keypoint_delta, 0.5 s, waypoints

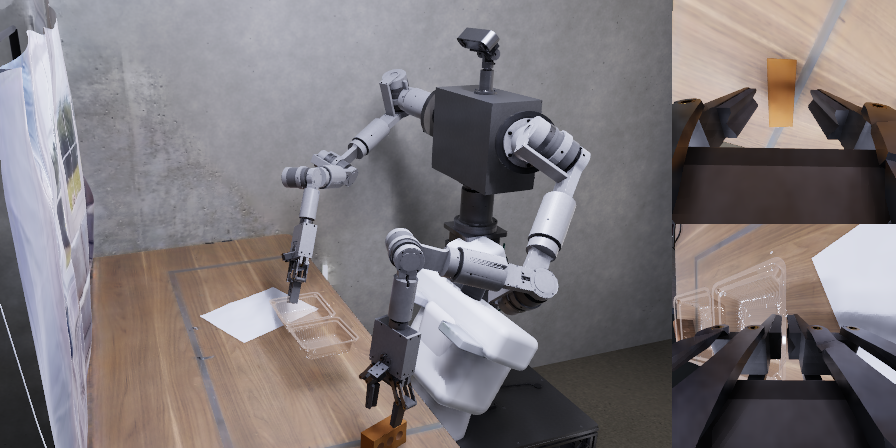R -118 809 1626, -16 84 -52, -35 44 82, 6. L 98 833 1143, -12 99 0, -66 -8 75, 59. Camera 923, 0 34 94, 100 0 0

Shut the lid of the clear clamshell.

R500500500498502504501498496 L501488500501500498495501505
